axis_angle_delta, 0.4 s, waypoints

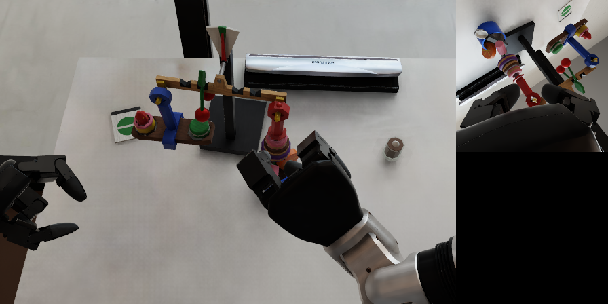R 292 -68 172, 82 26 -50, 8 82 56, 27, tips -13 60 126, -13 95 123, -48 37 56. L 260 181 120, -14 -92 -38, 97 -20 15, 28, tips 23 67 122, 26 103 127, 51 42 48. Camera -3 -26 708, 50 2 -87, -2 -100 -4

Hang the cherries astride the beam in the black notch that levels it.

right position: -2.0 -5.9 -1.4; rotation: 0.04 0.60 0.80 7.9; gripper: 3.3; thumb: 0.0 0.1 0.0
left position: 0.0 0.0 0.0; gripper: 3.4; thumb: 0.0 0.0 0.0; index: 0.0 0.0 0.0; middle: 0.0 0.0 0.0
